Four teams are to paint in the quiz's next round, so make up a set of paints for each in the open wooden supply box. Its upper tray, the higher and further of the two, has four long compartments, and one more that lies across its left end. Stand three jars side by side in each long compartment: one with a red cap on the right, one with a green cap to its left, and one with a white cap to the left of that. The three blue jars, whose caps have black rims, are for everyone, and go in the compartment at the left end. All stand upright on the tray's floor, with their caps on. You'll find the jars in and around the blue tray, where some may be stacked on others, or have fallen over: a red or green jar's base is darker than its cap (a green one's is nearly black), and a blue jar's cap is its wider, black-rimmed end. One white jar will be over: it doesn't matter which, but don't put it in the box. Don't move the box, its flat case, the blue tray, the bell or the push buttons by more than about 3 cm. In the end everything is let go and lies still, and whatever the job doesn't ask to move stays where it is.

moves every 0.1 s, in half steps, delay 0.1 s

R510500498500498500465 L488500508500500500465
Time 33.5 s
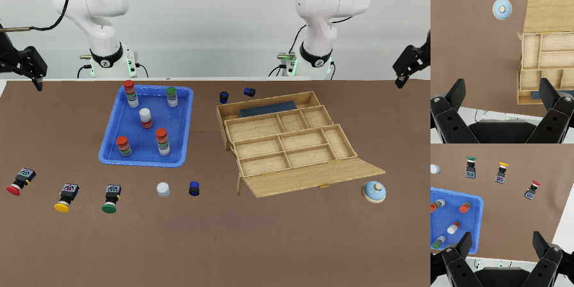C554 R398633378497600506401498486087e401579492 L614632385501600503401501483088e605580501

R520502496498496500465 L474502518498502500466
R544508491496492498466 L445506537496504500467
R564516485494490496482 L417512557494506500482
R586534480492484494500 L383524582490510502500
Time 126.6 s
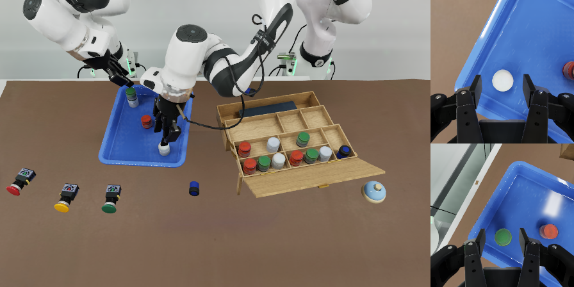C554 R435691449545587521543499410052e397585546 L464699398469594485458500591053e573599472

R502502496 L504504504
R502500496 L502502502
R502498494
R502498496
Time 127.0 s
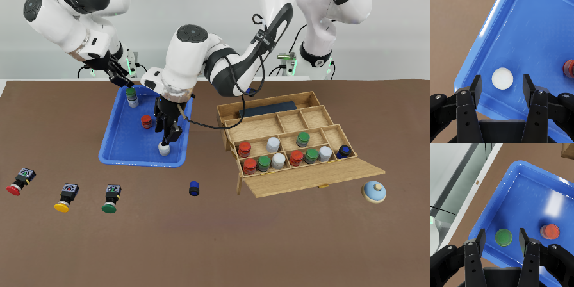C554 R435691449545586522543500410052e397584545 L464700398470594485458500591053e573598472

R502498496
hold
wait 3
R502522502 L498522500
R502542502 L498542500
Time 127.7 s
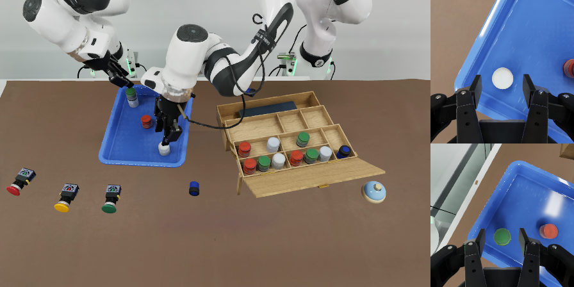C554 R435691448545587522543500410052e397584544 L464699398470594485458501591053e573598472

R502560502 L498558498
R502570506 L494570498
R504562508 L488564496
R508548508 L484554496
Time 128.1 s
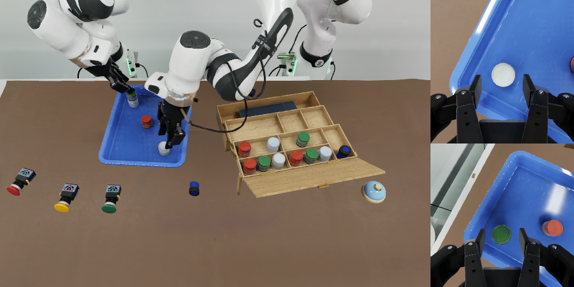C554 R434698447543588521542501409052e397582540 L466705399470594485457501590053e573599471

R508528506 L482536494
R510514506498500494500 L482520494
R508506504496500494500 L482512494
R510502504496500494500 L484508494
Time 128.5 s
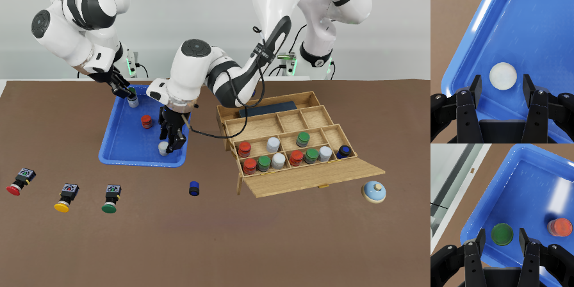C554 R434702448543587523543502410052e397581535 L466710399470594486457500590053e572601470

R508502506496500494500 L484508494
R510502506496500494500 L484508494
R506502506 L484508494
R504502506 L486508494
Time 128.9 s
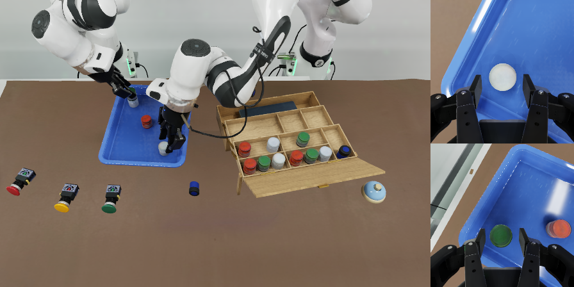C554 R435702448544587522543501410052e397581535 L466710399470594485457501590053e572601470

R502500504 L488506494
R500498504 L492504492
R500496502 L496500494
R500494502 L498498496
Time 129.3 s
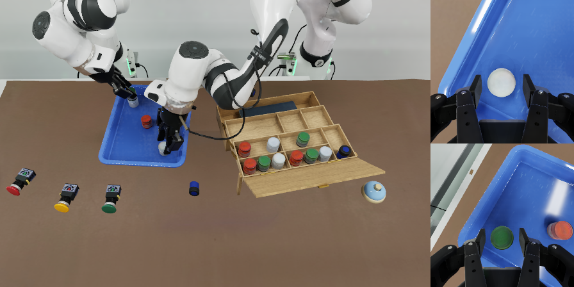C554 R435703448545587522543500410052e397581535 L464711398469594485458500591053e571602469

R500494502
R500494502 L502498502
R500496502 L504498504
L504498504
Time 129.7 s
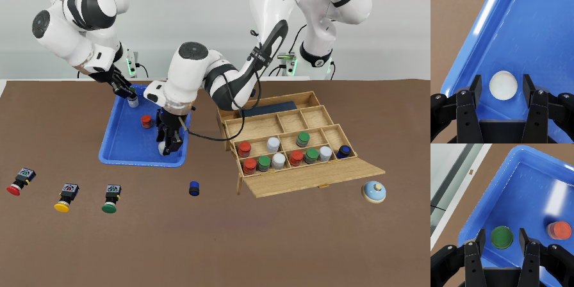C554 R435703448545587521543499410052e397581536 L464711398469594485457500590053e571603469

L504498504
L504498504
L504498504
L504498504
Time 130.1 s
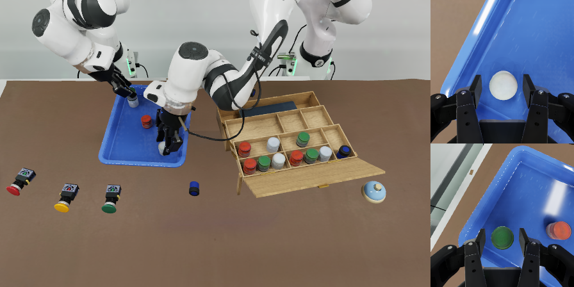C554 R435702448545587520543499410052e397581537 L464711398469594485457500590053e571603469

L504498504
R500500500502500500467 L504498504502500500467
R500500500502500500467 L504498504502500500467
R500500500502500500467 L504498504502500500469
R500500500502500500484 L504498504502500500484
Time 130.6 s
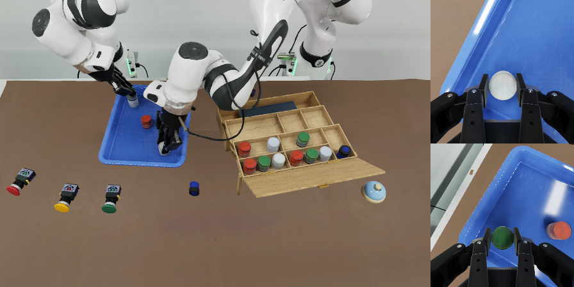C554 R435702448545587520543499410034e397581537 L464711398469594485457500590034e571603469

R500500500502500500487 L504500504502500500488
R500500500502500500487 L504500504502500500488
R500500500502500500487 L504500504502500500488
L504500504
L502500502
hold
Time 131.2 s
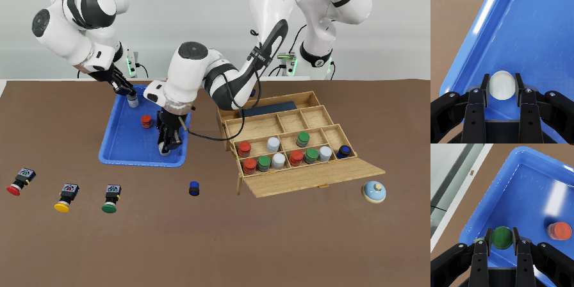C554 R435702449546587521543499410033e397581537 L464711398469594485458500591033e571603469

hold
R500486498 L502484502
R500470496 L500468502
R514440486 L510434500
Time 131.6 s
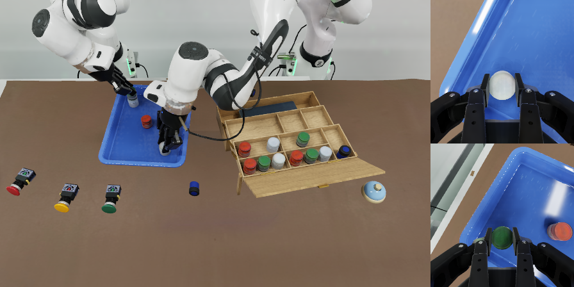C554 R435702449546586521543500410033e397581537 L464711398469594486457500590033e571602469

R526414474500504502490 L520406498
R563402451498508504490 L560382495
R595400436496510504490 L594370496
R627414422496512504490 L636382496496504500490
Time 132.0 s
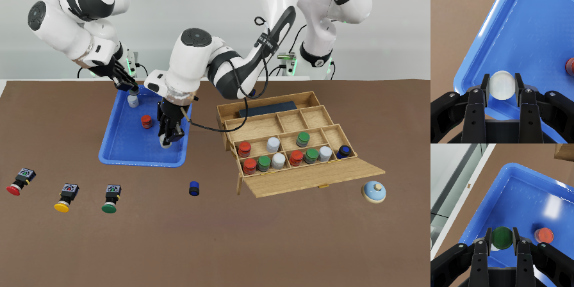C554 R440691444547586521540500408033e396582538 L467698398469594487457498590033e576597473

R648428415498514502490 L662396499496504498490
R656452403500516502490 L678420501496504498490
R658470391502518502490 L684434503496504498490
R662484383504518502490 L684448503494504498490
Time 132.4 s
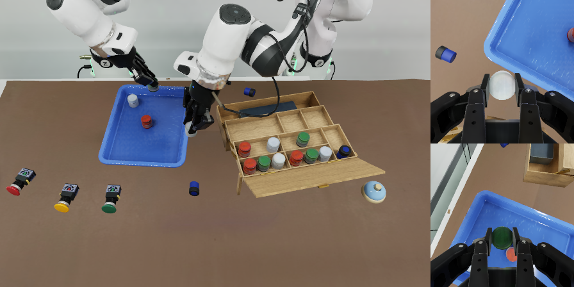C554 R460678434548587515533498406033e398580533 L489683396468594488458497591033e587587485

R666490379506520500490 L684454501494504498490
R670494379504520498490 L684462499494504500490
R672496379504520498490 L684464497494504500490
R674500381504520498490 L684470495494504500490
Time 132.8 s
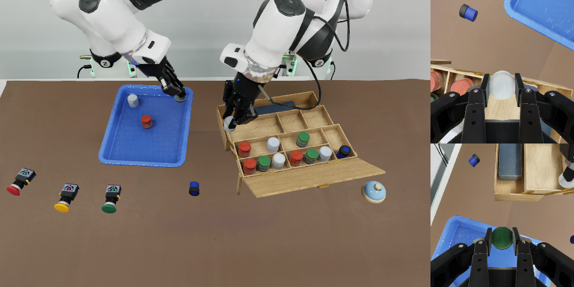C554 R482675420548587510523499403033e404578516 L517678396469594489460498591033e594581500

R672502381502520498490 L682476495494504500490
R670508379502518500490 L678482495494504502490
R670512377500518500490 L676488495496504502490
R662518383500516500490 L664496495496504502490
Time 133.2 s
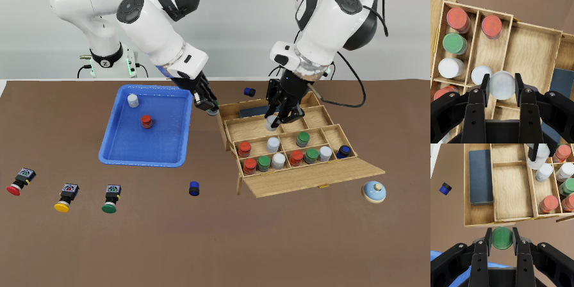C554 R506673405550586506512500401033e412580497 L545676395469594488461498592033e598579511

R654522389500514500490 L652502495496504502490
R632524402500510500490 L622504494494504502490
R616524414498508500490 L600506494494504502490
R585520434 L566504493
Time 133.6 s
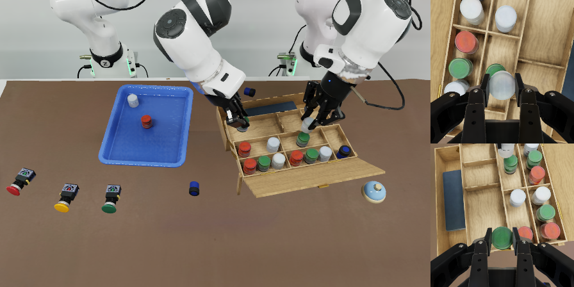C554 R524675394550587504506501400033e420585481 L567677395469594489462498592033e601579514

R563516447 L544500495
R539510463 L520494494
R524506472 L508490492
R514504480 L502486492
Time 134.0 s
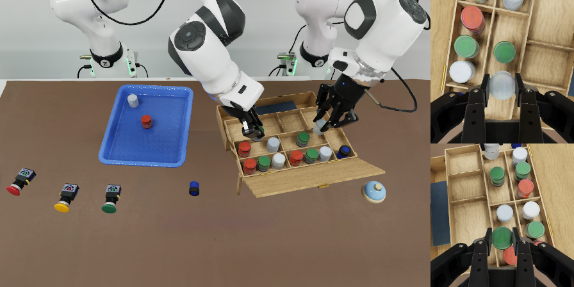C554 R534677387550586503504501400033e425591472 L576680395469594489462499593033e602579515

R510506486 L502486492
R510508488 L502486492
R508508488 L502486492
R510508488 L502488492
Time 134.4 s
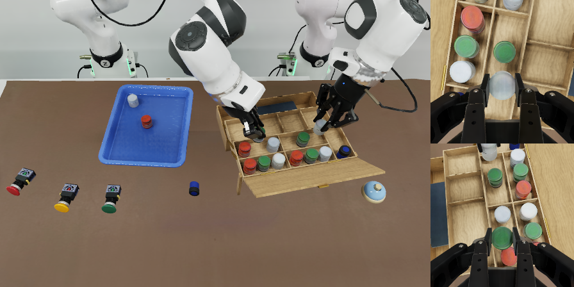C554 R534677386550587502504501400033e425592471 L576679395469594489463499593033e602579515

R508506490 L500490494
R506504492 L498494494
R502502496 L496498496
L494500496
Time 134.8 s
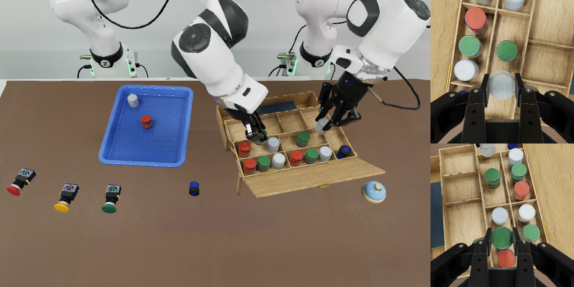C554 R535678385550587502504500400033e426593470 L577678394468594487463500593033e602579516

L494502496
L496502496
L498502496
L500502496
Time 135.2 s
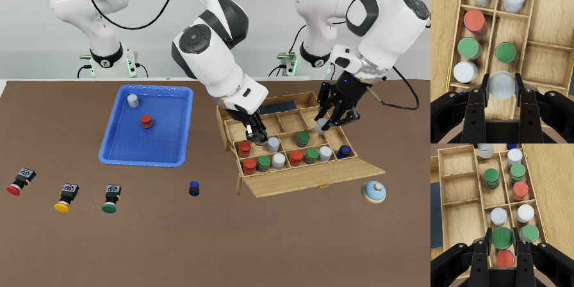C554 R536678385550587502504500400033e426593470 L576678394468594487464500593033e602579516

L500502496
L500502496
L500502496
L500504498
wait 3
R498518502 L500524498
R498540504 L500546498
R498558504 L500562500
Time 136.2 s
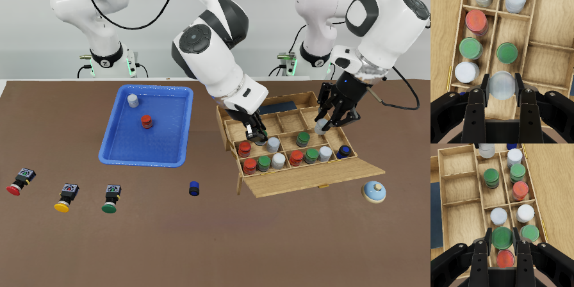C554 R536678385550587501503500400033e426593470 L576678394468594487463501593033e602579515

R498570504 L498570502
R502564502 L500558502
R504554500 L500544502
R504536498 L500524502
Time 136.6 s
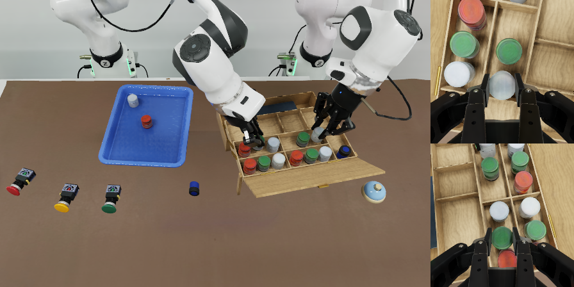C554 R535685385549587501502500400033e427594469 L576687394468594487462500592033e602579511

R504522498 L500510502
R504514500
R504510500
R504510500
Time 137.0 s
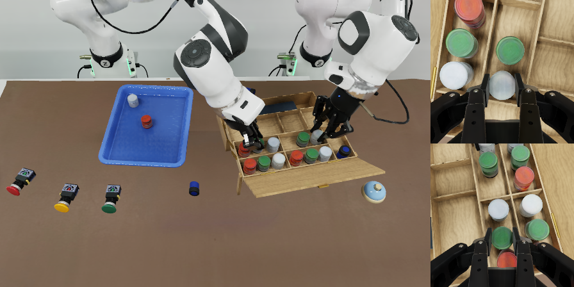C554 R535688385549587501501500400033e427595468 L576690393468594487462500593033e602579509

R504510500
R504508500
R504506500
hold
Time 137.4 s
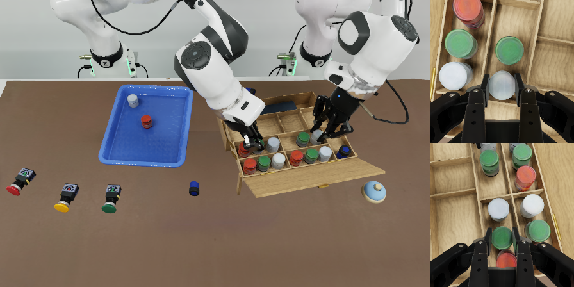C554 R535689385549587501504499400033e428595468 L576690393468594487463500593033e602579509

hold
hold
hold
hold
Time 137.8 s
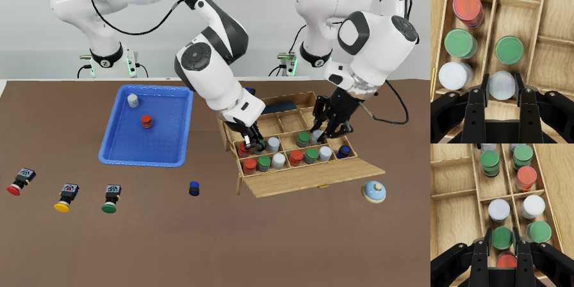C554 R535689385549587501504499400033e428595468 L576690394468594487463500593033e602579509

hold
hold
hold
hold
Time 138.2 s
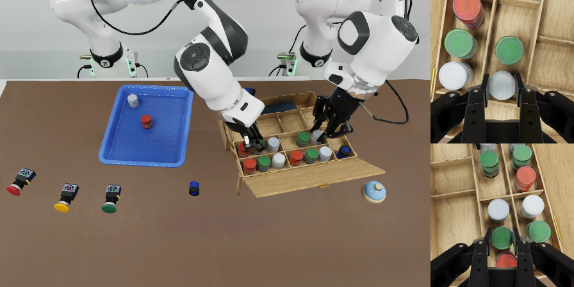C554 R535689385550587501503500400033e428595467 L576690394468594487463500593033e602579509

hold
hold
hold
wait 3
R500500500502500500514 L500500500502500500514
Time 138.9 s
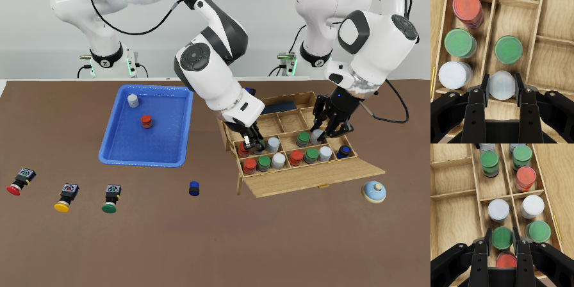C554 R535689385550587501503500400033e428595467 L576690394468594487463500593033e602579510

R500500500502500500509 L500500500502500500509
R500500500500500500509 L500500500502500500509
hold
hold
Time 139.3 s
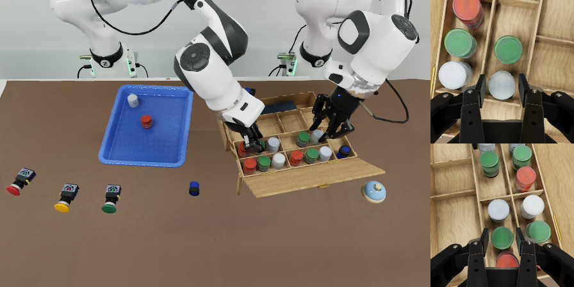C554 R535689385550587501503500400043e427595467 L576690394468594487463500593043e602579510

hold
hold
hold
hold
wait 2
